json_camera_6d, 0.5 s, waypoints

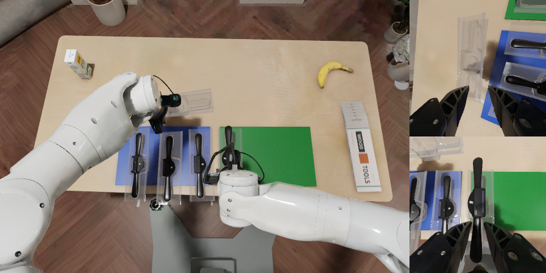R 74 113 767, 2 -6 100, 100 1 -2, 23. L -139 -79 806, 6 4 100, 19 98 -5, 36. Camera 854, -1 -29 -96
{"right": {"position": [0.074, 0.113, 0.767], "rotation": [0.012, -0.998, -0.058, 1.000, 0.013, -0.020], "gripper": 0.023}, "left": {"position": [-0.139, -0.079, 0.806], "rotation": [0.979, -0.197, -0.050, 0.194, 0.980, -0.049], "gripper": 0.036}}

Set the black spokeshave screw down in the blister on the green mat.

{"right": {"position": [0.078, 0.123, 0.790], "rotation": [-0.001, -0.998, -0.064, 0.998, 0.003, -0.057], "gripper": 0.000}, "left": {"position": [-0.142, -0.077, 0.837], "rotation": [0.986, -0.160, -0.045, 0.158, 0.986, -0.057], "gripper": 0.028}}
